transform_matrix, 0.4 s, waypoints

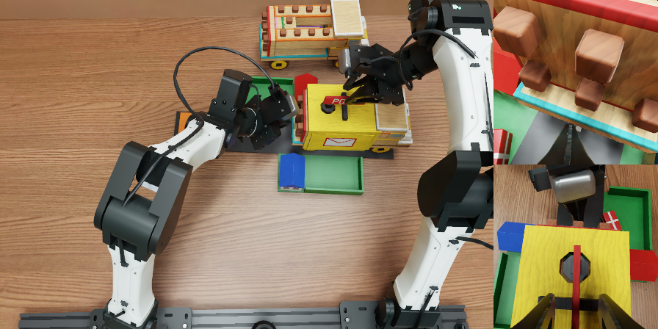R 410 -170 209, 2 60 -80, 100 0 2, 31. L 416 -59 71, 24 -78 -57, -96 -29 0, 0. Camera 18 44 908, 34 -2 -94, -3 -100 1
right matrix: -0.010 1.000 0.015 0.410 0.798 -0.001 0.603 -0.170 0.603 0.018 -0.798 0.209; gripper: 0.031
left matrix: 0.168 -0.956 0.241 0.416 -0.549 -0.294 -0.783 -0.059 0.819 0.000 -0.574 0.071; gripper: 0.000

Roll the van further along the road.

right matrix: 0.004 1.000 0.006 0.411 0.793 -0.007 0.609 -0.173 0.609 0.002 -0.793 0.203
